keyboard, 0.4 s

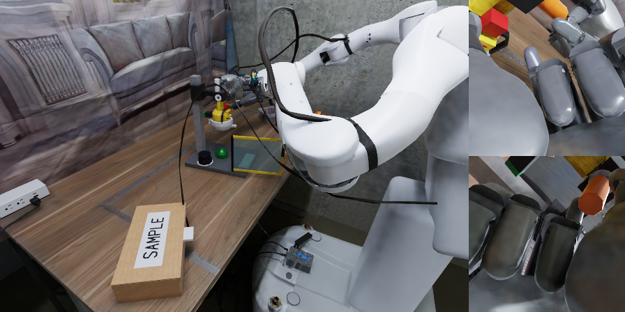R -37 270 932, -12 25 -96, 99 -6 -14, 27, tips -43 -142 235, -40 -181 235, -13 -141 136, 7 -140 130, 21 -146 122. L -3 285 865, -92 19 35, 35 1 94, 47, tips -65 142 221, -64 199 221, -25 149 130, -6 151 126, 10 156 118. Camera 546, 0 51 86, 100 0 0

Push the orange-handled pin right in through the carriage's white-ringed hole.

R> d2 w9 z4 thumb 0 1 0 index 0 -1 0 L> z4
